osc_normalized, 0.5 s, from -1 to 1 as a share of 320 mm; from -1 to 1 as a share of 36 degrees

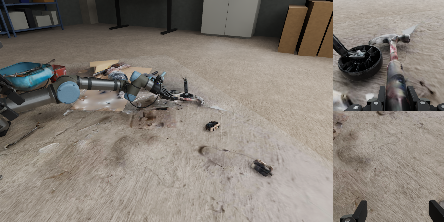R 378 -366 424, 48 0 -88, 3 -100 2, 88. L 1084 235 53, 81 -27 -52, -32 -95 1, 35. Camera 561 -932 688, 33 80 -50, 93 -38 0

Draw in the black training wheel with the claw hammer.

[0.000, 0.000, 0.000, 0.000, 0.000, 0.000, -1.00, -0.011, 0.002, -0.060, 0.029, 0.079, 0.027, 1.00]
